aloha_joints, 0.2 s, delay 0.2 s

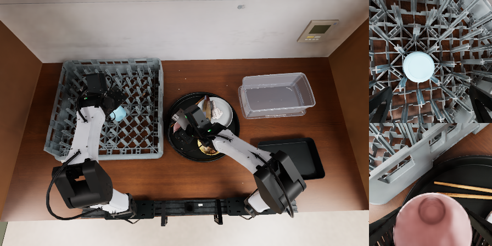R joints 37 98 59 -15 -10 -10, 324 34 104, 36 49 -79, 78 -62 -3, 74. L joints 9 98 80 -44 -5 -38, 418 319 169, 45 13 -88, 66 -71 23, 92. Camera 34 29 919, 36 -1 -93, -3 -100 0
[0.148, 1.710, 1.397, -0.767, -0.084, -0.657, 0.99, 0.649, 1.707, 1.033, -0.261, -0.173, -0.170, 0.80]

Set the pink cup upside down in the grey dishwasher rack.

[0.173, 1.659, 1.443, -0.995, 0.691, -0.748, 1.00, 0.530, 1.472, 0.755, 0.156, -0.221, 0.507, 0.36]
